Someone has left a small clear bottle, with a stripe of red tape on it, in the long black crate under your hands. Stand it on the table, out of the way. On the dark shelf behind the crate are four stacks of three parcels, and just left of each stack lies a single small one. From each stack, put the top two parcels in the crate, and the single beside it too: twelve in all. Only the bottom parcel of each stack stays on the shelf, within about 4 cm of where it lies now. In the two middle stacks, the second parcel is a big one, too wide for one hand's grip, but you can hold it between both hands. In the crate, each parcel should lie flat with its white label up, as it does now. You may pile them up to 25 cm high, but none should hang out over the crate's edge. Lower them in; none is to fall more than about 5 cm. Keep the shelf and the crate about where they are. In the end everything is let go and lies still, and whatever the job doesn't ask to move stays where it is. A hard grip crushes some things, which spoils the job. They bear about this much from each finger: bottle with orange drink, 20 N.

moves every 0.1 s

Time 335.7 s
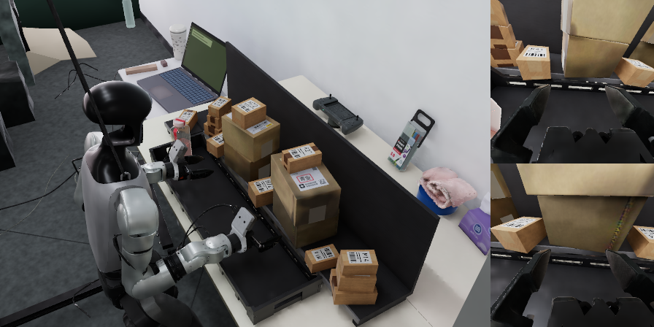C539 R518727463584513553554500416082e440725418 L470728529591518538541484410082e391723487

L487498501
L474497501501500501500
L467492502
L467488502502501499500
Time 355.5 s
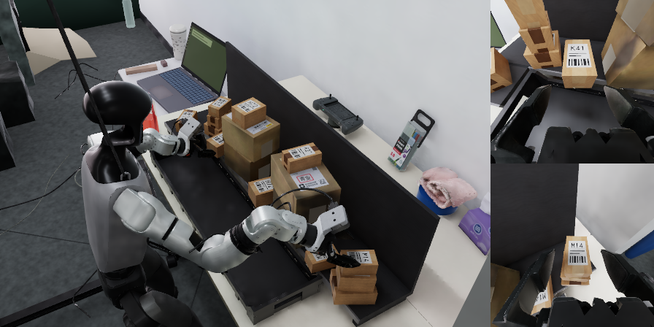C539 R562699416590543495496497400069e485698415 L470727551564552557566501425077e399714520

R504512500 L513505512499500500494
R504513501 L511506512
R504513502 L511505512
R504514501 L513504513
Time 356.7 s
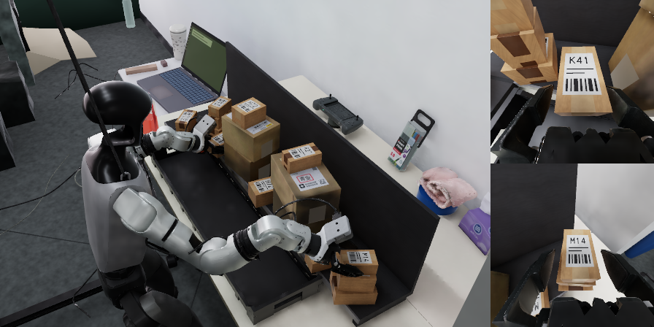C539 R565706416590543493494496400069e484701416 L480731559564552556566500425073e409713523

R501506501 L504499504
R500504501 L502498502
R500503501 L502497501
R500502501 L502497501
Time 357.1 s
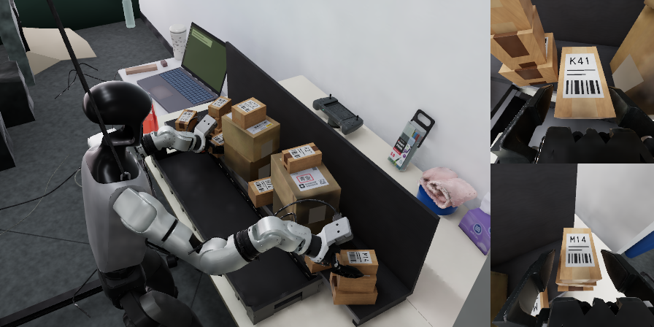C539 R565707416590543493494496400069e484701416 L480732560564553556566501425073e409713524

R500502501 L502497501
R500502501 L502496501
L501497500
L501498500
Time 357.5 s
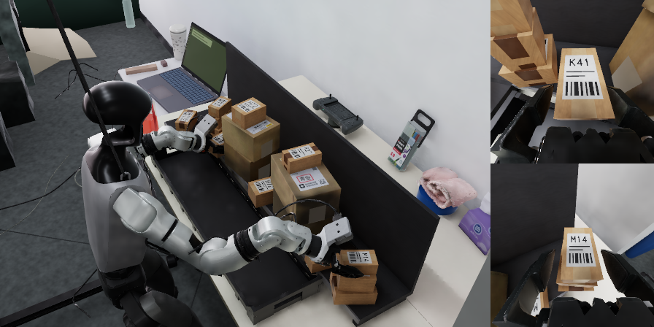C539 R565707416590543493495496400069e484701416 L480731560564552556566500424073e410713524

hold
R500501500500500500466 L500499500500500500472
R500501500500500500466 L500499500500500500472
R500500500500500500479 L500499500500500500485
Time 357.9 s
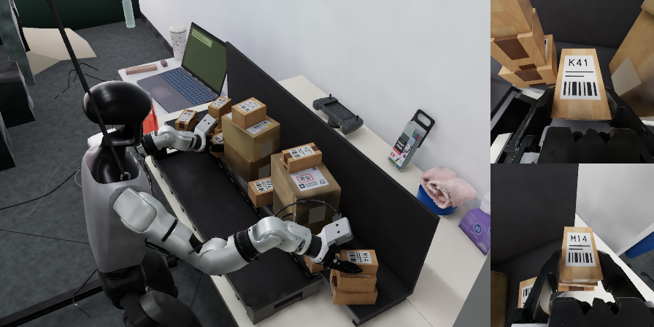C539 R565707416590543493495496400044e484701416 L481731560564552556566500424056e410713524

R500500500500500500491 L500499500500501500491
R500500500500500500491 L500499500500500500490
R500500500500500500491 L500500500500500500490
R500496500 L500496500
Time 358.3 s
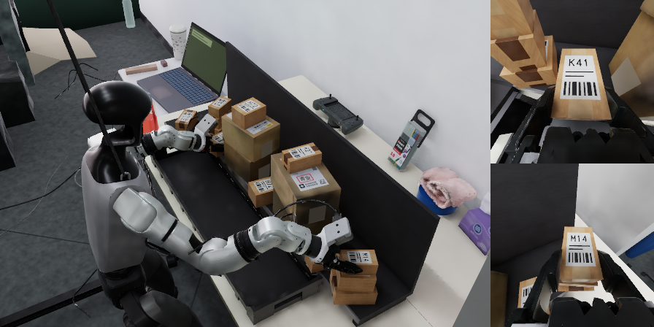C539 R565707416590543493495496400044e484701416 L481731560565552556565501424056e410713524

R500491500 L500491500
R500483500 L500484500
R500475499 L500479500
R500481499 L499486500
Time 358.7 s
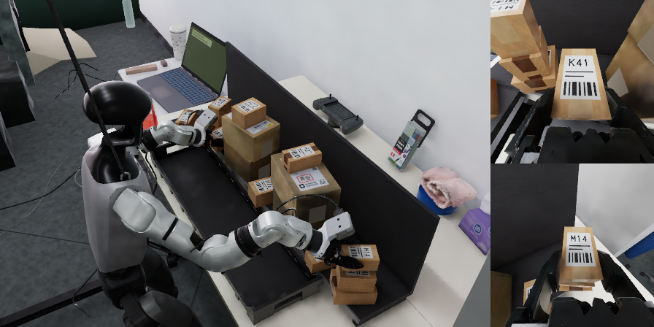C539 R565703416590544493495496400044e485698416 L481725560565551556565501424056e411711525

R499491499 L499495499
R500496500
R500495500
R500495499
R500495499
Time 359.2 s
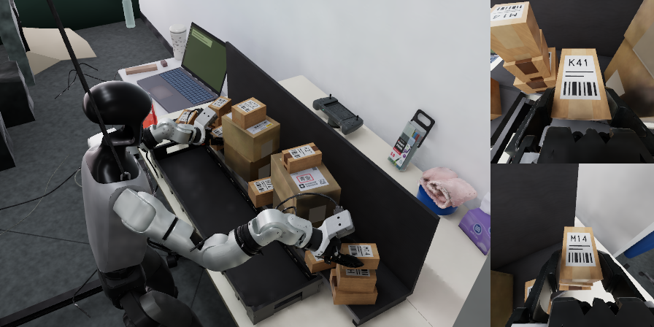C539 R565702416590544493495495400044e486698416 L481724560565552556565501424056e411711525

R501496500
R501497500
hold
hold
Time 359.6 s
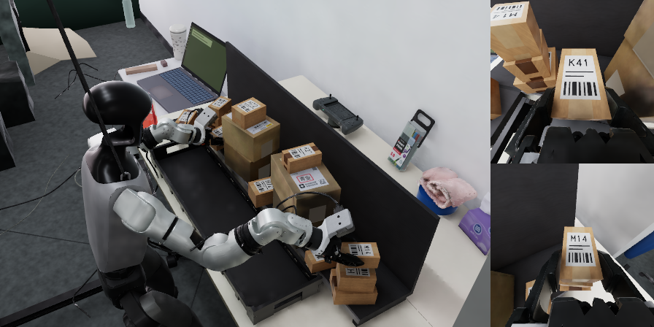C539 R565701416590543493495496400044e485698416 L481724560565552556565500424056e410711525

hold
R488500505500498500490 L492500493
R475501511500496500490 L484500485
R465502515501491500490 L480498478
R463503516501487500490 L480496477500500499490
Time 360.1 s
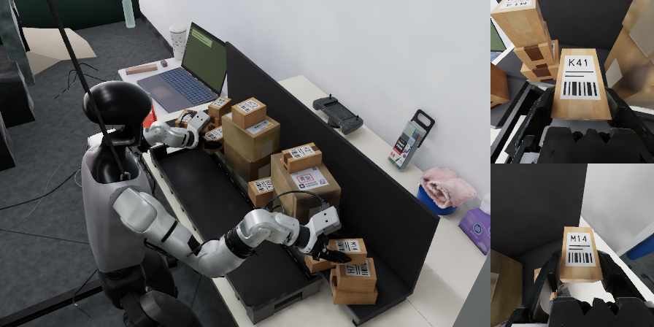C539 R557702420590543499501495400044e482703414 L474725555563552557566502425056e405713523

R463503514501483500490 L481498476499498499490
R463505517501480501490 L481500476499497499490
R464508516501480501490 L483502475500497498490
R465509514501481500490 L483503475
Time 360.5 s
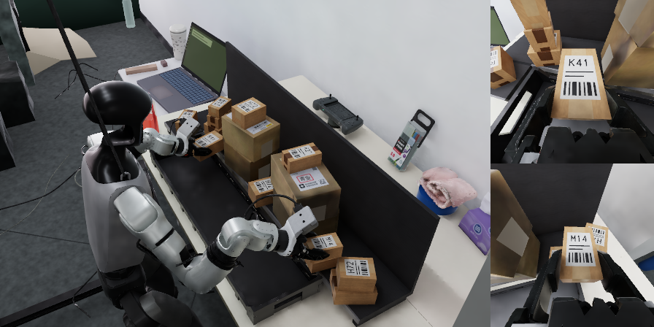C539 R545704425588544519523496403044e475708408 L467726547562553558568501427056e399716518

R466513513501483500490 L487505473
R467515512501484499490e469507474 L490507472
R471518511502488499490e467508477 L496510471500503499490
R473522512502490499490 L500511470500506500490
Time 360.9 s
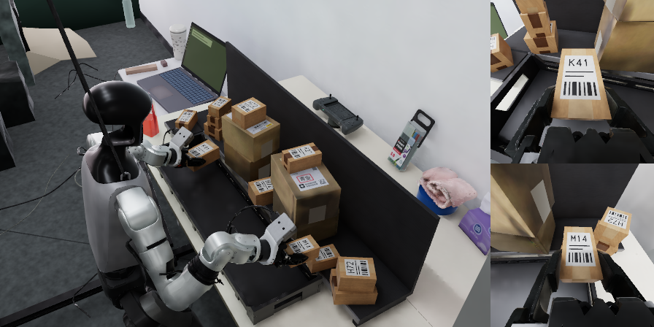C539 R534711429582545534540495409044e464711400 L464728538563552558568501426056e394718512

R480524511503494498490 L505513470500509500490
R483530507502496499490 L509515470500511499490
R490532503 L512517471500512499490
R493534501 L514518472499512500490
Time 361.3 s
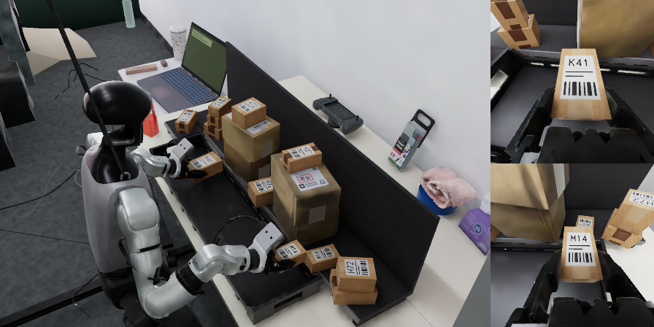C539 R528722433581543540546498411044e454715398 L466733528570551550558501418056e392719510

R497535499 L514519476499510500490
R499533498 L513517480499508500490
R500527497499502500490 L511515483499505500490
R499518496 L507510488499503500490
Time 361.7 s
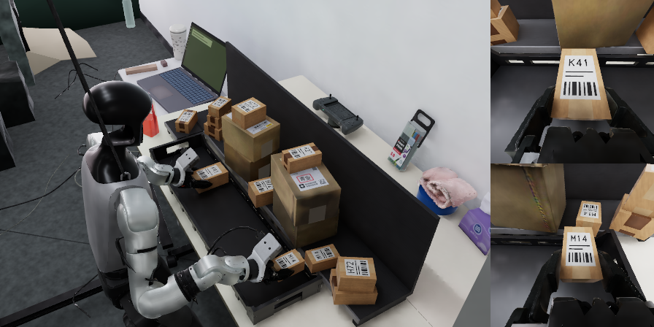C539 R528731434581542540545497411044e450717400 L470738523573552544551501414056e394720509

R499516495 L504507491
R499516495 L502505494
R499518495 L502504494
R498516495 L502504494
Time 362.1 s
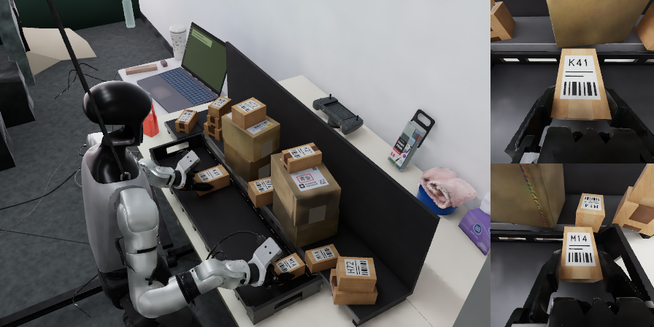C539 R529735434582542540545497411044e449718401 L471739522574552544550501414056e394720508

R498514495 L502504494
R498513495 L502503495
R498514495 L501503495
R498512496 L501503494
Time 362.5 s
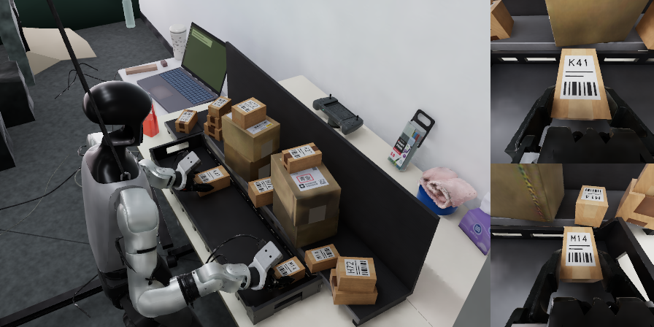C539 R529738433582542539545497411044e449718401 L471740522574552544550501414056e394720508

R498509496 L501503494
R497506496 L501503495e500499502
R498504496 L501502495e500499502
R498504496 L500502495
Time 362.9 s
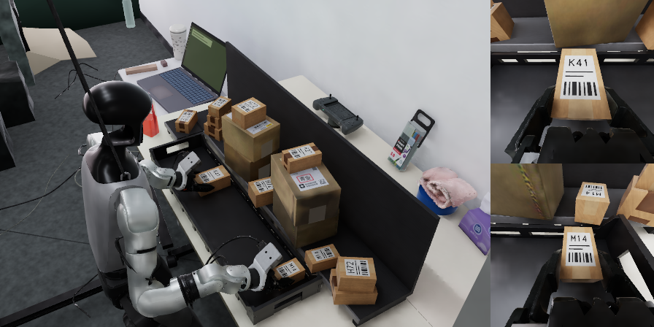C539 R529739433581543539545497411044e449718401 L472740522574551544550502414056e395720509

R497504496 L500503494
R497504496 L500502496
R498503497 L500501497
R499501498
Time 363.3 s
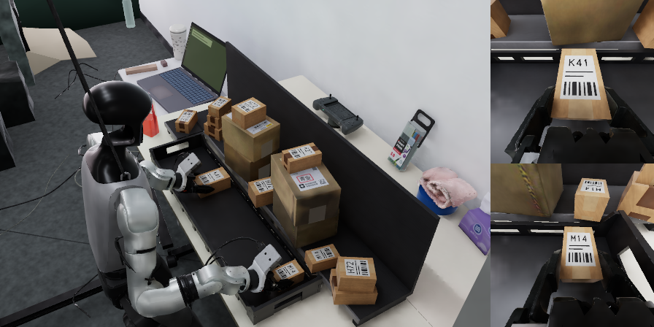C539 R529740433581543539544497410044e448718401 L472740521574552543550500413056e394720508

hold
hold
hold
hold
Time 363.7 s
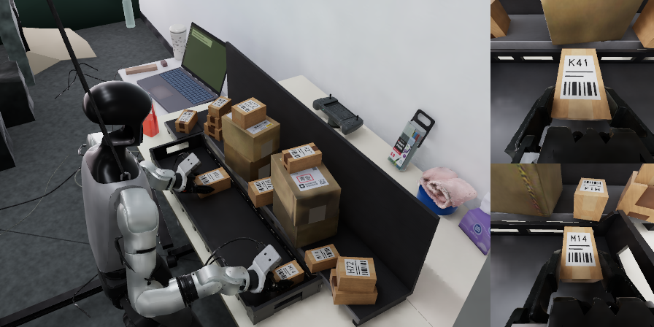C539 R528740432581543539544497410044e448718401 L472740521574552543550500413056e394720508

R500500500500500500514 L500500500500500500514
R500500500500500500513 L500500500500500500513
R500500500500500500509 L500500500500500500508
hold
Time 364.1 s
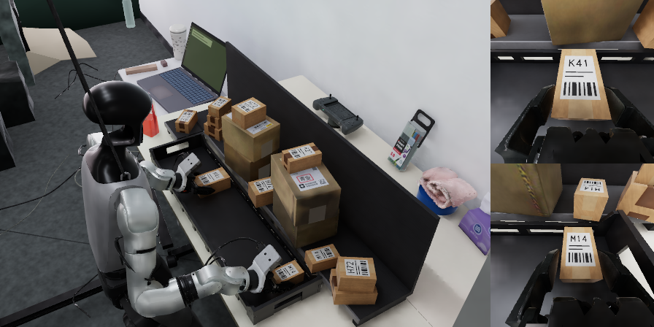C539 R528740432581543539544497410055e448718402 L472740521574552543550500413067e395720509

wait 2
R501494501500501500500 L503491502
R503489502500502500500 L506481503
R506479503500506500500 L508465508
R509471505501508500500 L507455512
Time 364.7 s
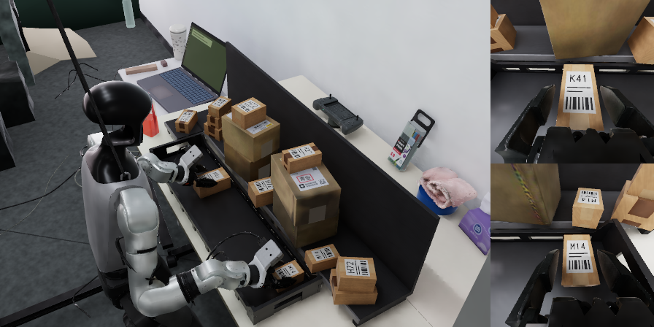C539 R530735433584543535540496408055e450719402 L474732523574551543550500414067e399720512

R511468503501510500500 L502451518500501500500
R512470500500510500500 L497453523501502500500
R513473497500511501500 L492456529501501500500
R514474495500512501500 L491458534501500498500
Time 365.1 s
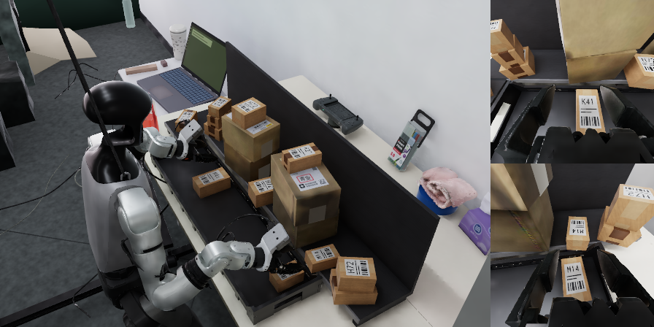C539 R535723433588540524528496404055e458719407 L474715531576549544549501413067e406715520

R514478493500512501500 L491466535500498498500
R514481491500511502500 L492471536500497497500
R511487493499508502500 L495478528500497498500
R513488491499509503500 L496481531500495498500
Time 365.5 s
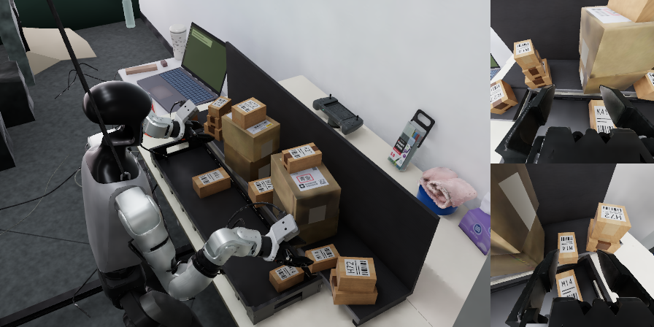C539 R540715430591540512515497401055e466718413 L472706542575547546552501415067e404708527

R516486489499510503500 L497482535500493498500
R520484487500511503500 L498484541500489499500
R520487485499511504500 L499486542500487499500
R520489485499510504500 L501490543500485500500
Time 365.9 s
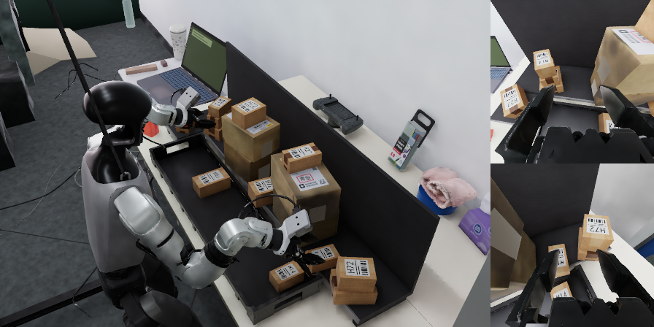C539 R546709426591542501502498400055e474713417 L472701554571546554561499421067e407704530

R519491486498508504500 L502494543500484500500
R519494487498507503500e514483496 L504496543500482501500
R519495488499506503500e513483494 L505498543500482501500
R519496493500504502500 L505499540500483501500
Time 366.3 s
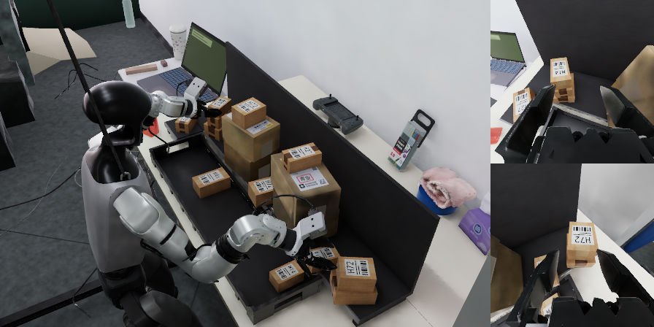C539 R552707420589546491492496400055e479708416 L475700567559547565574500433067e413701532

R517497496 L503502535500486501500
R514498496500502500500 L502501529500489501500
R509497498 L500499520500492500500
R508496499499501499500 L501497516500494499500
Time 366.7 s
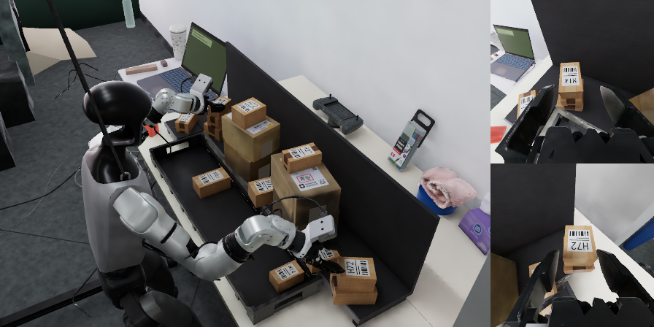C539 R556708418588547489490497401055e481705416 L476702575550549571581501442067e418699533

R508495499 L501496515501495499500
R509495499 L501495515501495499500
R508495499500501499500 L501496514501496499500
R507495499 L501495513501496499500
